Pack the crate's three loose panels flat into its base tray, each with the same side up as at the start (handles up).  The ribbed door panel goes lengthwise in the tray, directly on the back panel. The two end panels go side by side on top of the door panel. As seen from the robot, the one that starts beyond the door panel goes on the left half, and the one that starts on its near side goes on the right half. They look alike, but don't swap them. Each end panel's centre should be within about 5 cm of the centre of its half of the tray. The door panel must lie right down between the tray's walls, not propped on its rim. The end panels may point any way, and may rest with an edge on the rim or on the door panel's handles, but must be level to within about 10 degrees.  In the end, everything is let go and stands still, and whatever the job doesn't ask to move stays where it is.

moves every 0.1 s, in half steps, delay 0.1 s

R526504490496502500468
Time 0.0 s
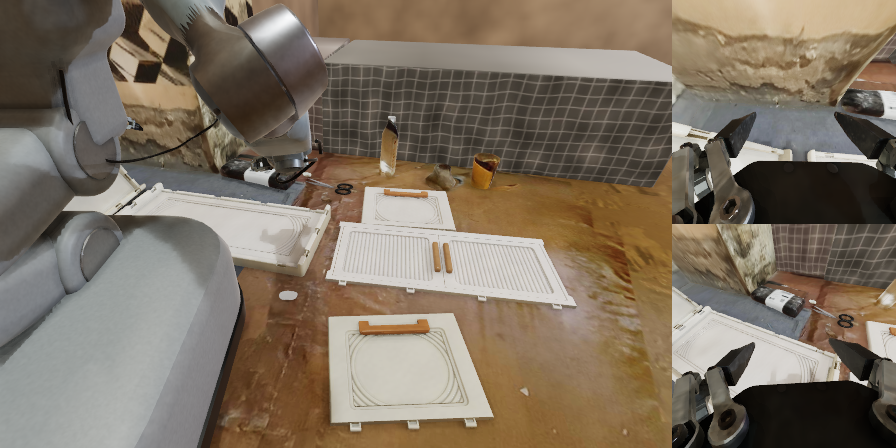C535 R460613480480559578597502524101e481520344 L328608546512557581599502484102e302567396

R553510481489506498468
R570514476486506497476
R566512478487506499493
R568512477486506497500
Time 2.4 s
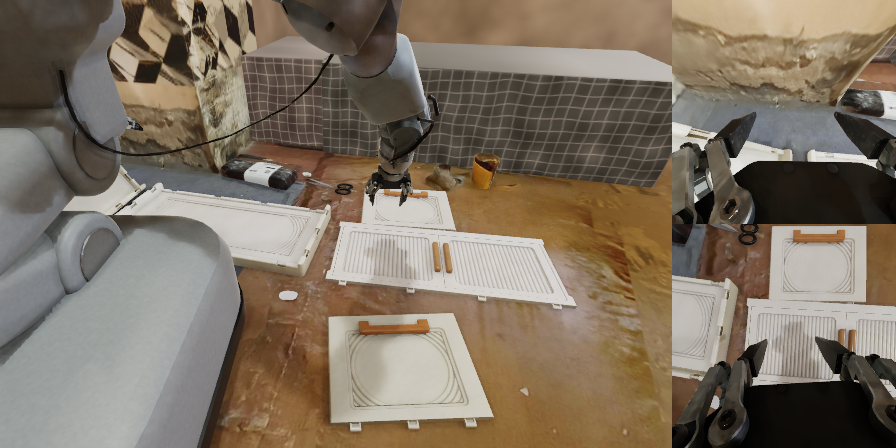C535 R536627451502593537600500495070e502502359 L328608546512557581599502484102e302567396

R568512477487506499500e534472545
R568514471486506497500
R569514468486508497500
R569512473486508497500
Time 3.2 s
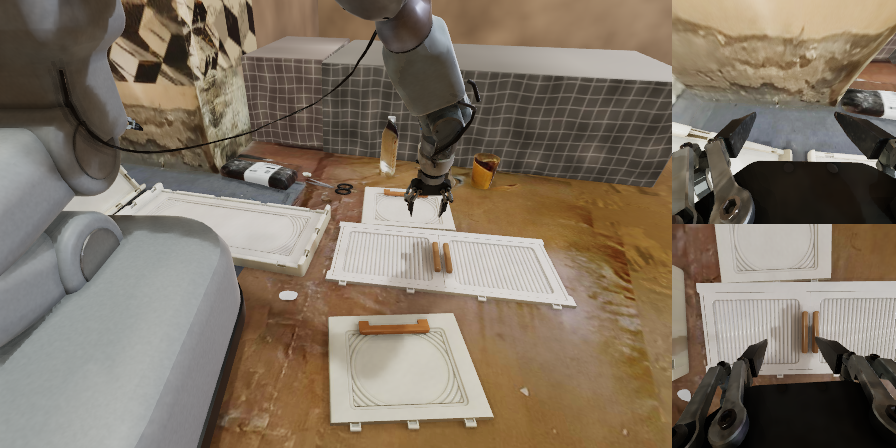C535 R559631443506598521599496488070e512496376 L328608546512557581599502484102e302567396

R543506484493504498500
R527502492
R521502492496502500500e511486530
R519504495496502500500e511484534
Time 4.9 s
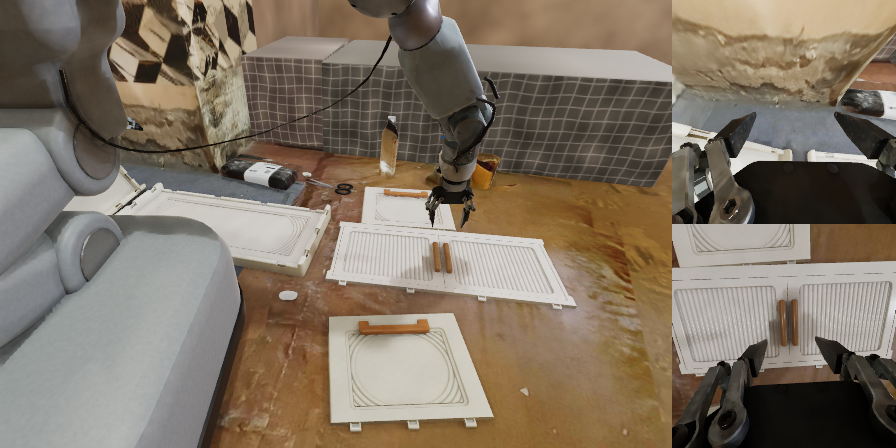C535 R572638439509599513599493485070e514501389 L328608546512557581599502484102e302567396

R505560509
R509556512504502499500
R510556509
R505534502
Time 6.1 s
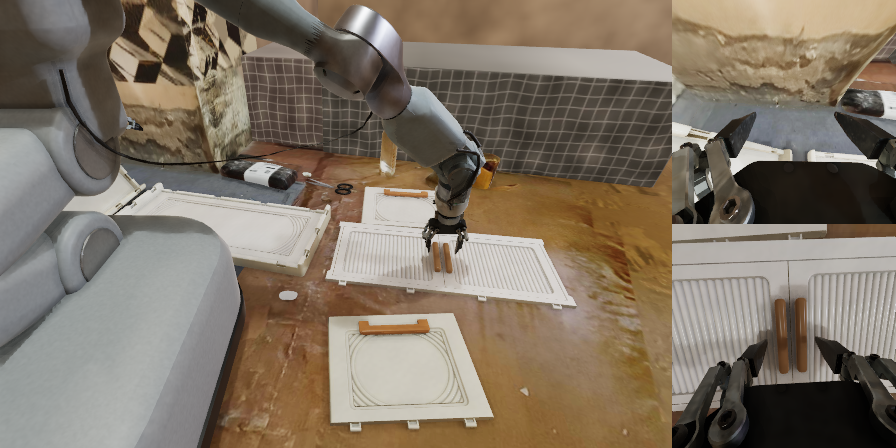C535 R573660442509598516599494485070e506527399 L328608546512557581599502484102e302567396

R504514499
R502516499
R502516499
R502510499
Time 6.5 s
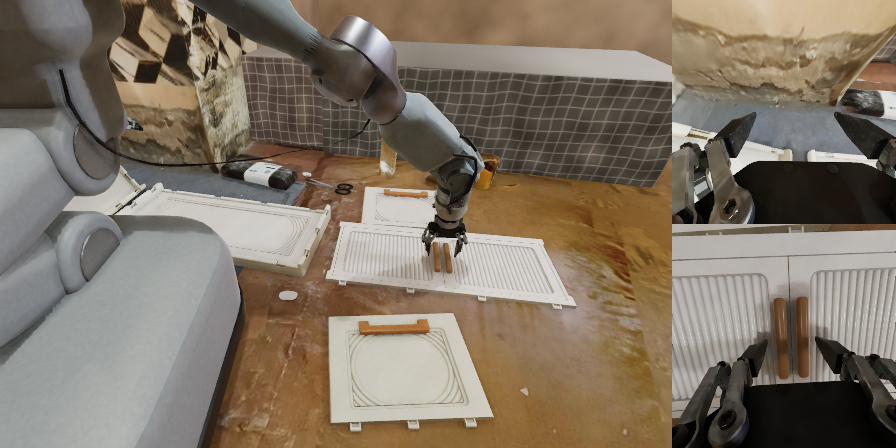C535 R574663442509598516599494485070e504530402 L328608546512557581599502484102e302567396

R501504497
hold
hold
hold
R500500500500500500461
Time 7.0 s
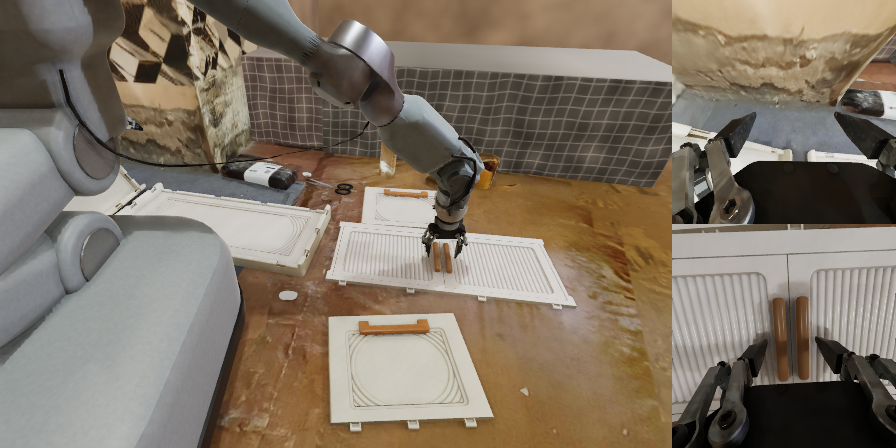C535 R574663442509598516599494484070e503531404 L328608546512557581599502484102e302567396

R500500500500500500461
R500500500500500500471
R497502499500500500485
R497502499500500500485
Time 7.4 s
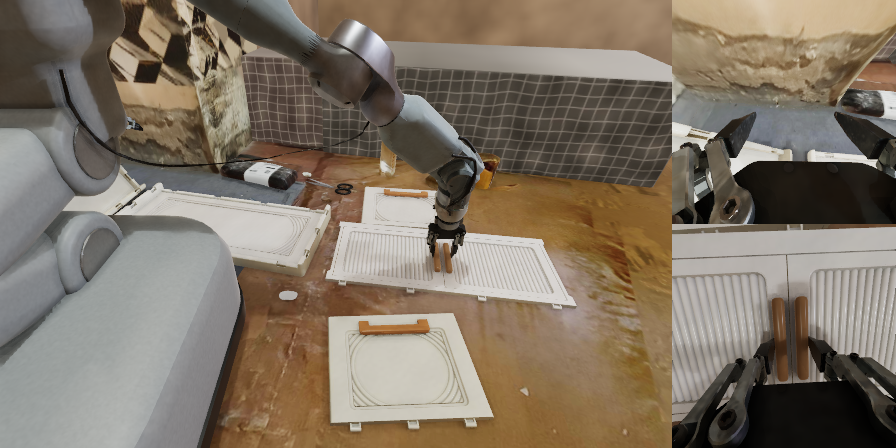C535 R574663442509598516599493484046e504531403 L328608546512557581599502484102e302567396

R498502501500500500485
R500474500
R500446500
R503406503
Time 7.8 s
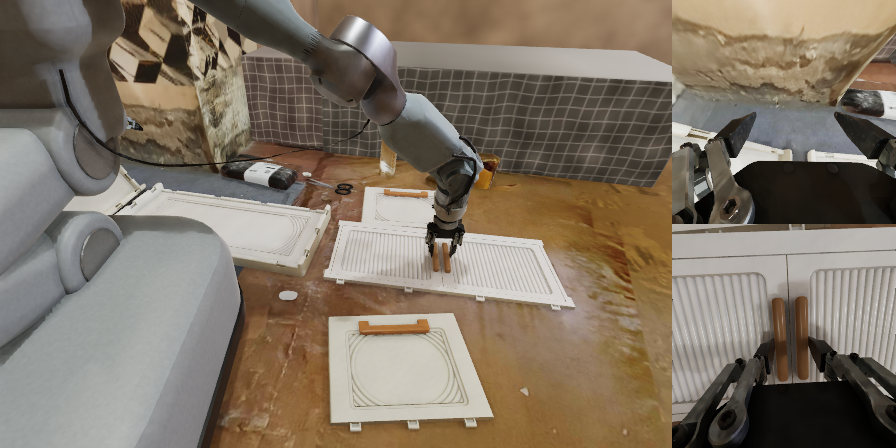C535 R573659441509599515598494483046e506525398 L328608546512557581599502484102e302567396

R503382509
R495426510
R494478507
R490502502
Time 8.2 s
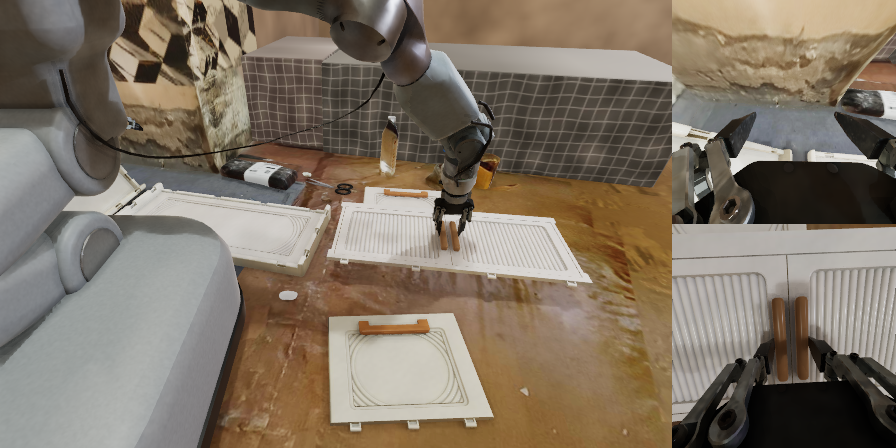C535 R574644442509598515599494484046e512511390 L328608546512557581599502484102e302567396

hold
R506494504
R507494508
R507494508
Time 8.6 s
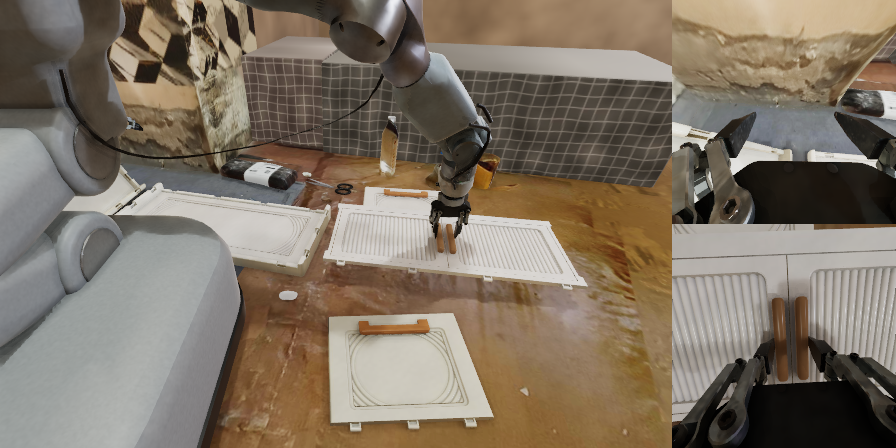C535 R573645441508598515599494484046e512511390 L328608546512557581599502484102e302567396

R507494506
R507494502
R507494502
R507494502
R505494502
R506494504
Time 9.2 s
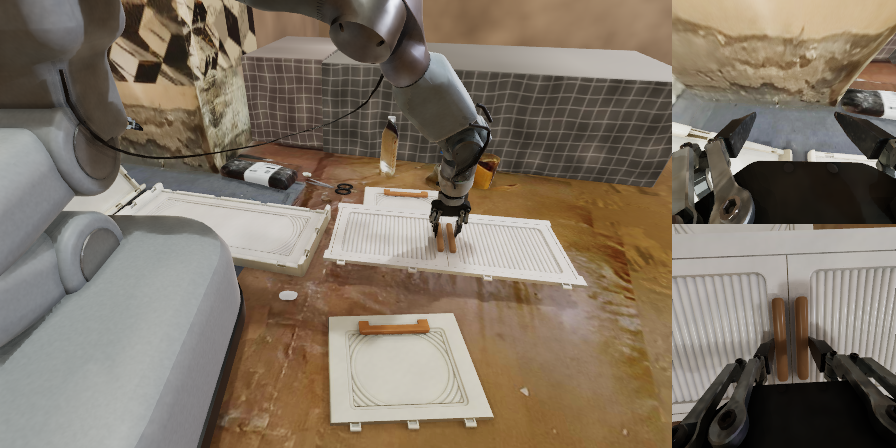C535 R573645441509598515599494484046e512511390 L328608546512557581599502484102e302567396

R504496505
R504496505
R504496505
R504496505
R476496511
R447496518
R423498522
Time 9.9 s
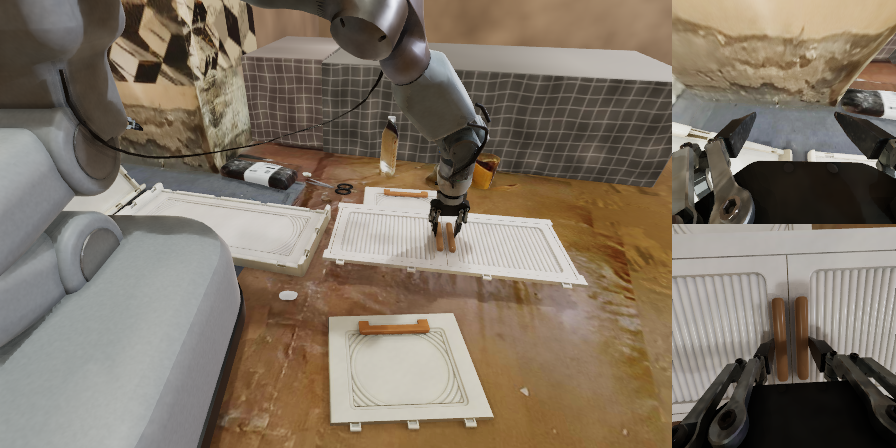C535 R570644442510598515598493483046e512509388 L328608546512557581599502484102e302567396

R420500525501500502490
R424498524
R424498524e508466497
R424496524e508466504
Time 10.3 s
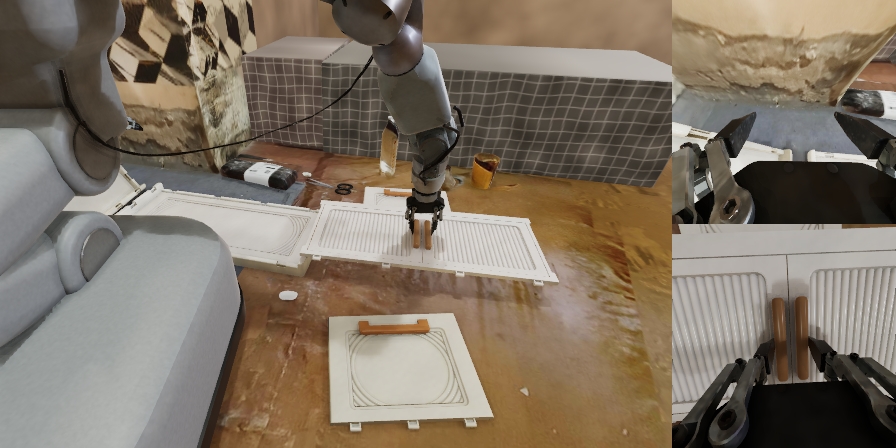C535 R555644446510598515598493482046e513503385 L328608546512557581599502484102e302567396

R422498520
R420500519
R421498523503500501490
R422498525e506484511
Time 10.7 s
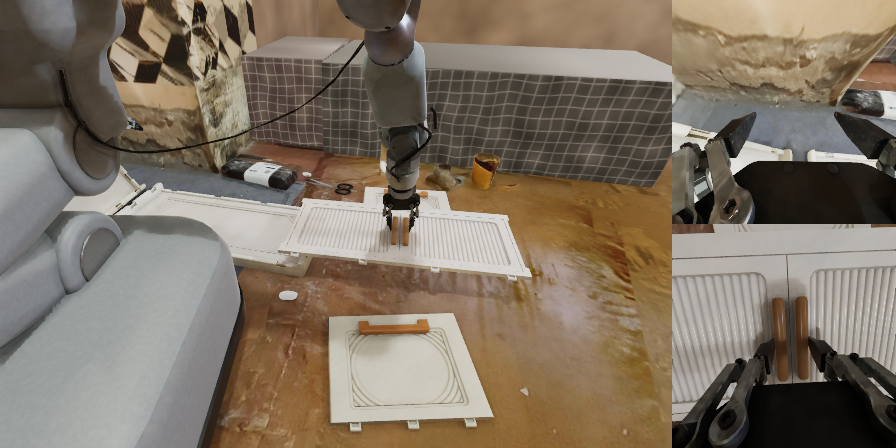C535 R541644449510598515598493482046e514500384 L328608546512557581599502484102e302567396

R421500523e507482519
R425498521500498500490
R422500520
R419498523
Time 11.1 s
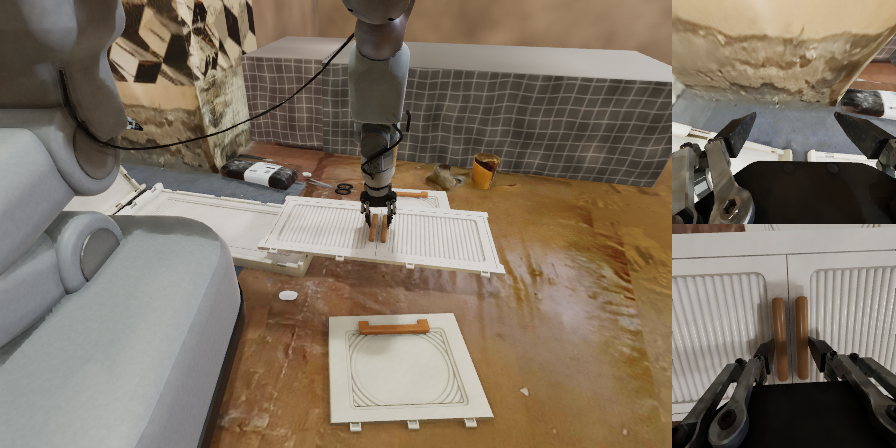C535 R526644453511598515598492482046e514499386 L328608546512557581599502484102e302567396

R419498523501502502490e503502514
R422498525e503502520
R424496526
R424498524
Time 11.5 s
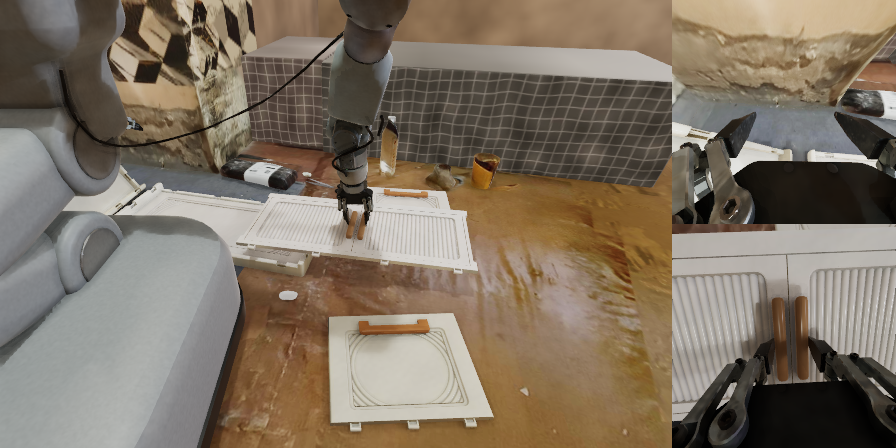C535 R512644456511598515598492481046e514502386 L328608546512557581599502484102e302567396

R420498521
R419498523e495524510
R420496525503502503490e498522518
R424496524
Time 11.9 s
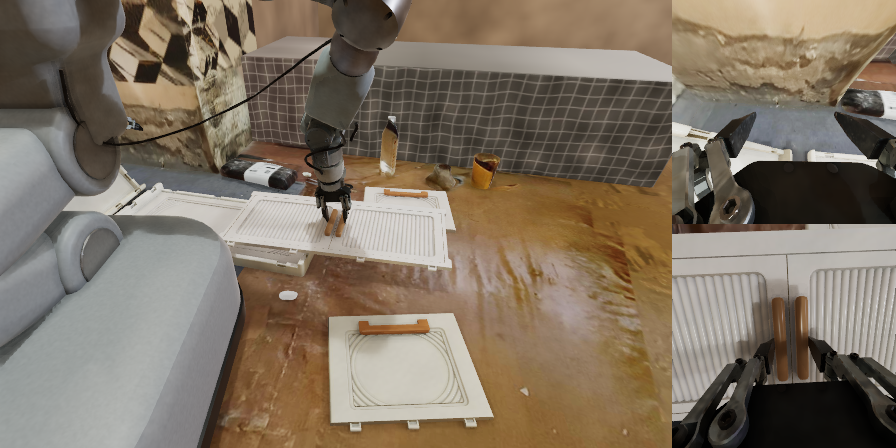C535 R497644459511598515598493480046e512508386 L328608546512557581599502484102e302567396

R424498524
R419498523
R420496525e491538521
R422496525501500502490e493532528
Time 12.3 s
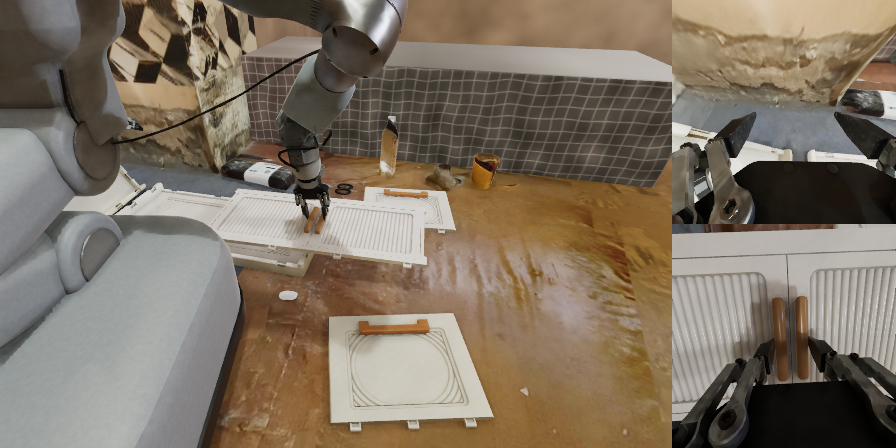C535 R483645463510598515597493479046e509517387 L328608546512557581599502484102e302567396

R424494524
R422496525
R418496522501502502490
R421496523e483542528
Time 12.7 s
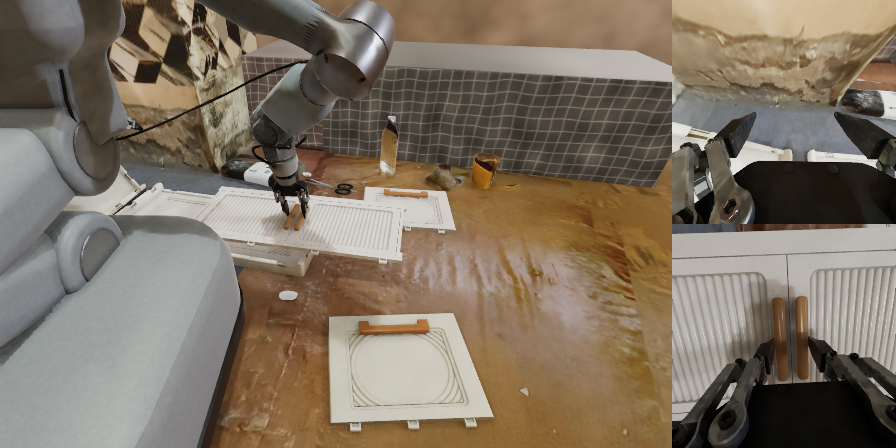C535 R469645466511598514597492478046e505525390 L328608546512557581599502484102e302567396

R422496525e486534537
R426496525
R423496522
R420496521
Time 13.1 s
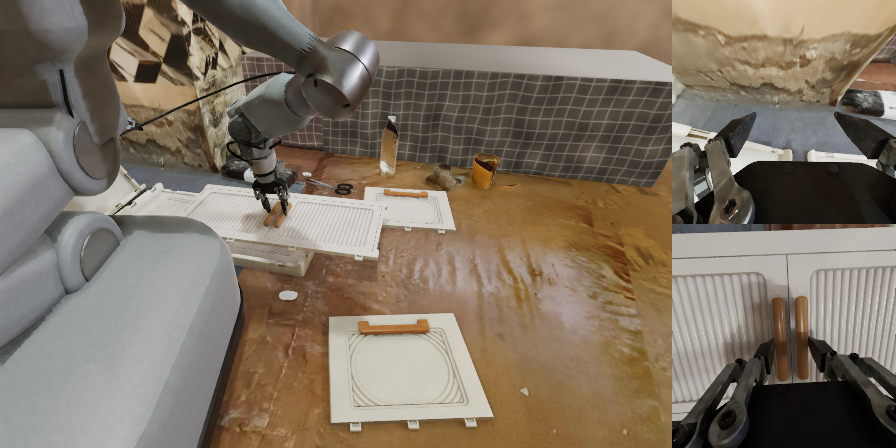C535 R454645470511598514597492478046e500535396 L328608546512557581599502484102e302567396

R421496523503502501490e473540538
R421496523e474536544
R425496523
R425498521
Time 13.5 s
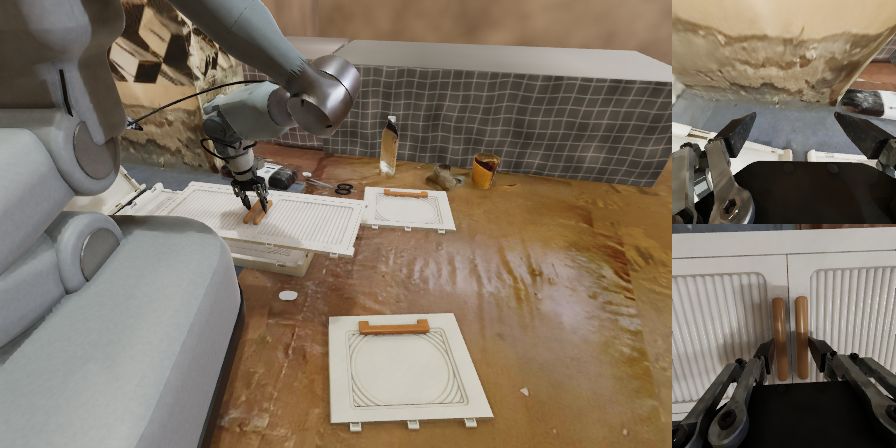C535 R439645473511598515597492477046e493544402 L328608546512557581599502484102e302567396

R427500521
R427504523e461534544
R429506522e463530550
R435508520
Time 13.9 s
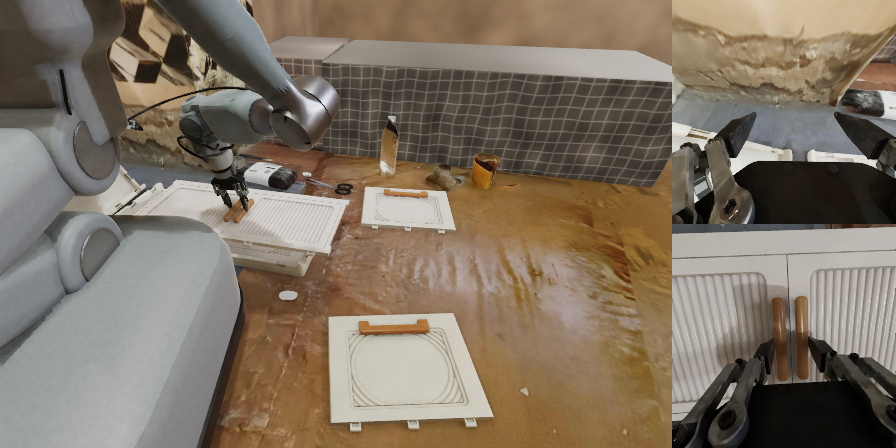C535 R425646477511598515597493477046e484552407 L328608546512557581599502484102e302567396

R442508517
R456506514
R476502511e491504527
R480502509e496498529
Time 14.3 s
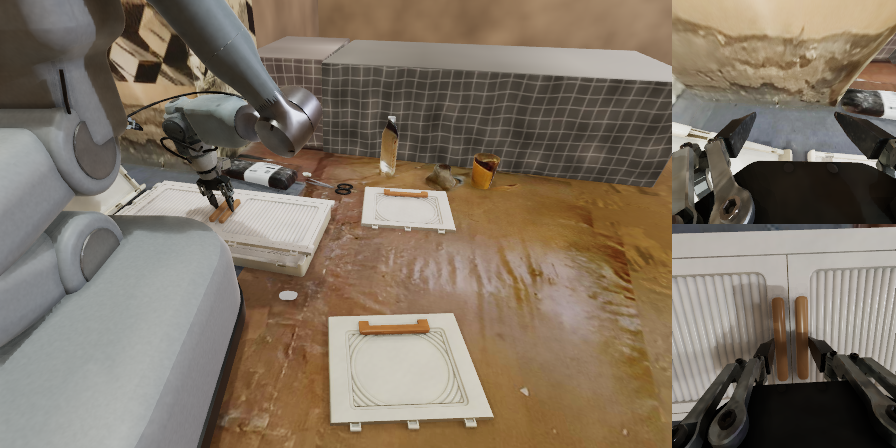C535 R416648478511598514597493477046e478556413 L328608546512557581599502484102e302567396

R481502511
R477502508
R479502508
R484502508
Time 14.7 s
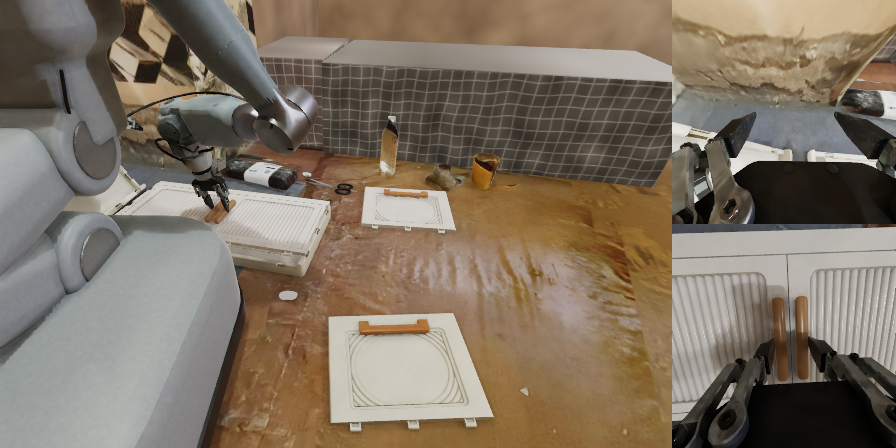C535 R412649479511598514597493477046e477557416 L328608546512557581599502484102e302567396

R484500508e493500522
R484500508e496498523
R484500510
R489500506
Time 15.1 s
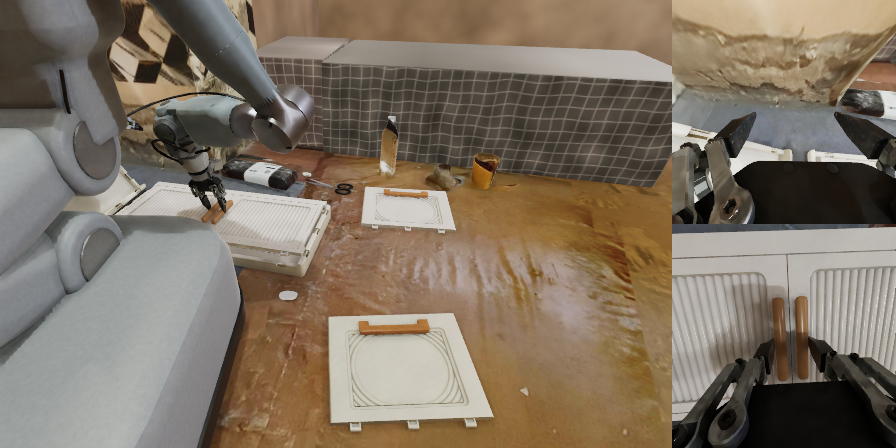C535 R410650480511598515597492477046e475557418 L328608546512557581599502484102e302567396

R492498503
R498496505
R498496505
R498496505
R497496503
R497496503
R497498503
R497498503
R497498503
R497496503
R497496503
R497498503
R497498503
R495512504
R495526504501502502490
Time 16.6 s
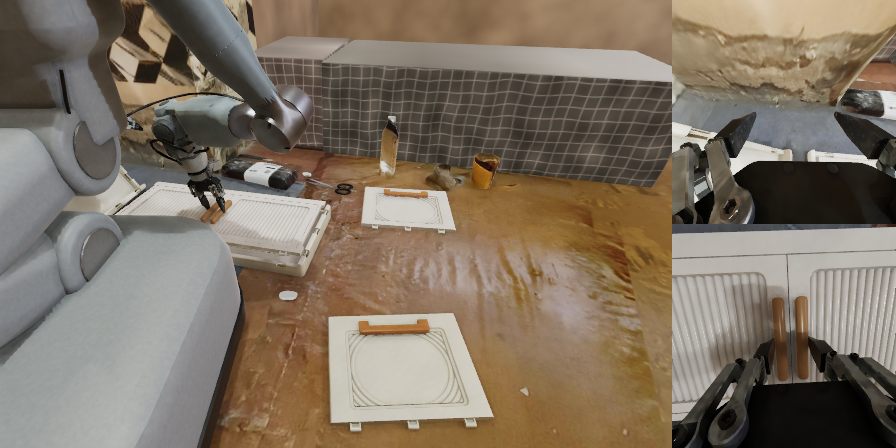C535 R409650481511598515597493477046e474557419 L328608546512557581599502484102e302567396

R498528501
R499524498
R497520499
R497512499
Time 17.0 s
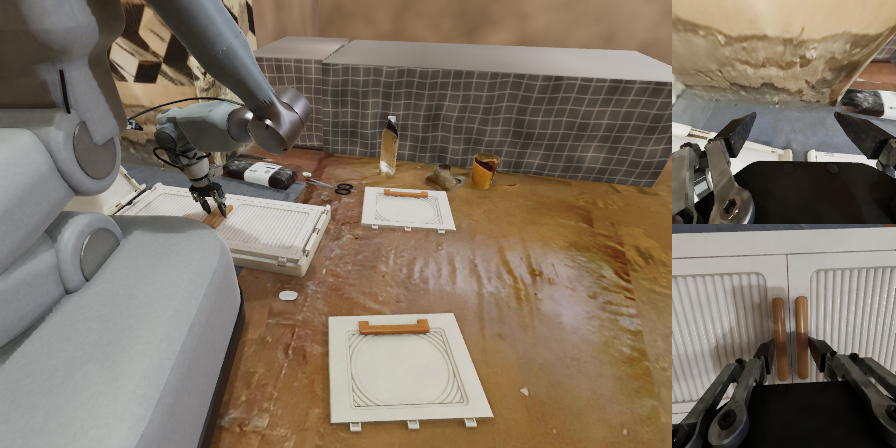C535 R409655481510598515597493476046e473558419 L328608546512557581599502484102e302567396

R500512500
R497514499
R497514499
R499514498e501498508
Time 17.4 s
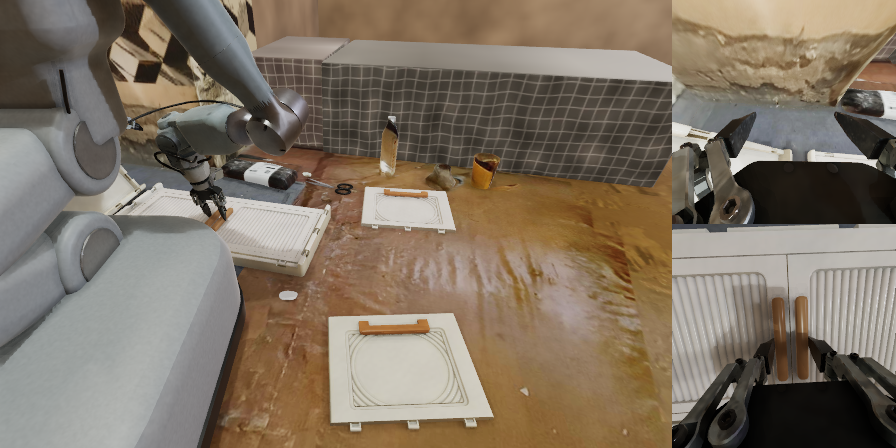C535 R409658481510598515597493476046e472558419 L328608546512557581599502484102e302567396

R499508498e503496508
hold
hold
hold
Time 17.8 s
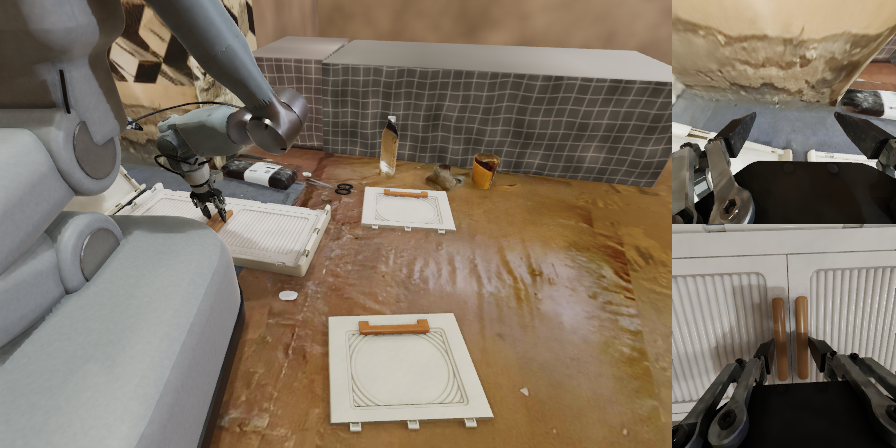C535 R408659481510598515597493476046e472558420 L328608546512557581599502484102e302567396

R501500502500500500519
R501500502500500500519
R500500500500500500515
R500502496498500501505
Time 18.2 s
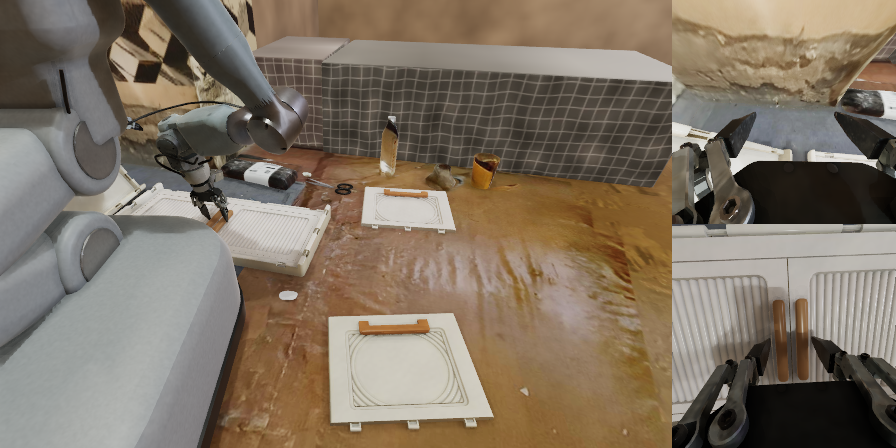C535 R408659482510598515597494476063e472558420 L328608546512557581599502484102e302567396

hold
hold
hold
R503454497
R506406493500498500500
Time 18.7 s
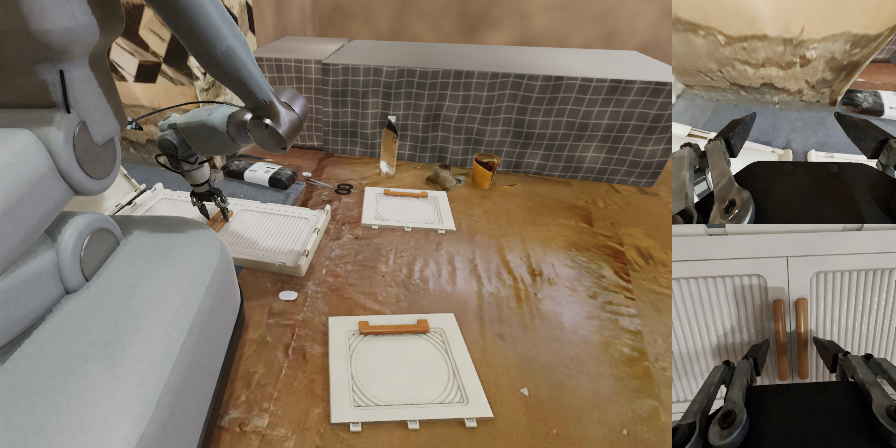C535 R410656480511598514597493476064e475557420 L328608546512557581599502484102e302567396

R513406489503490501500
R521428477501484502500
R541460461498480501500
R546478457498478501500
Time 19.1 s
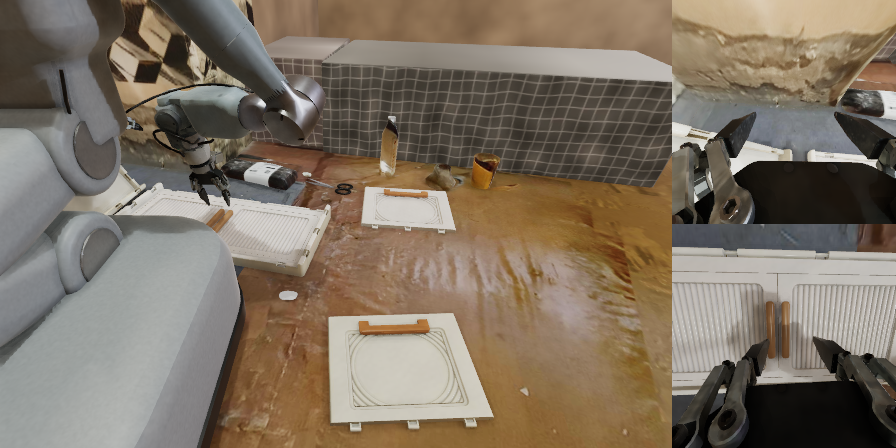C535 R415641477509598515599493485064e484550418 L328608546512557581599502484102e302567396

R554492450497478499500e569440490
R552498449497476499500e566434495
R555498452497476499500
R553498453496476500500
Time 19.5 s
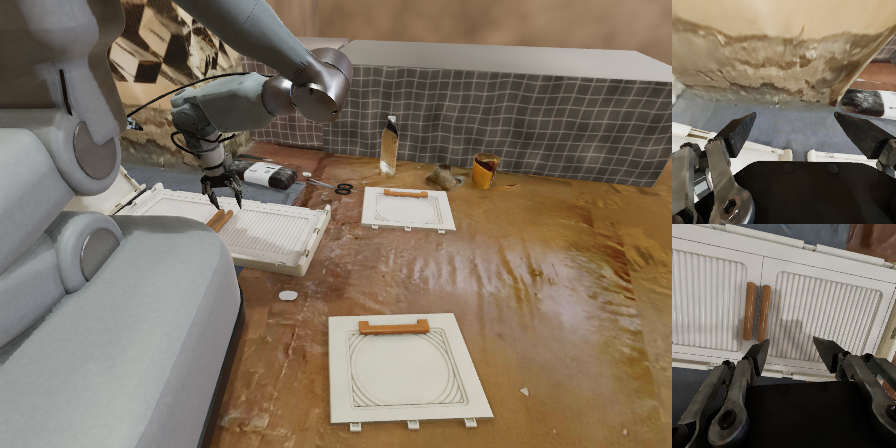C535 R426640468507599515600493502064e497538415 L328608546512557581599502484102e302567396

R554500450496476500500
R554502450497476499500
R555502448497476497500e542430493
R553502446495478498500e537428497
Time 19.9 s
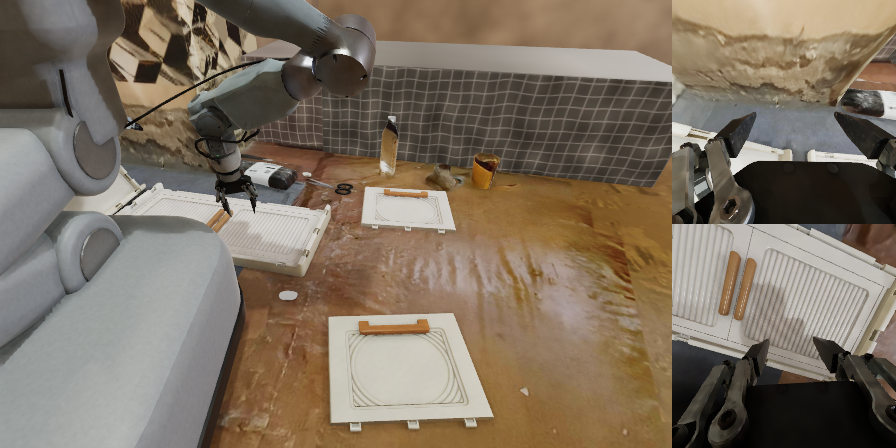C535 R438640458505599514598492519064e507525411 L328608546512557581599502484102e302567396

R555500452497478499500
R557500451497476499500
R556500445495476498500
R555500446495478498500
